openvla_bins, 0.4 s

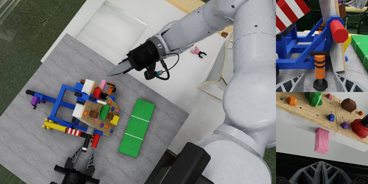R -81 -53 966, -82 47 -34, 31 -13 -94, 0. L -159 183 1046, 30 -83 47, 95 30 -7, 35. Camera 1240, 0 -23 -97

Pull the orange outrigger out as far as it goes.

128 128 128 128 128 128 0 131 116 135 128 128 128 114
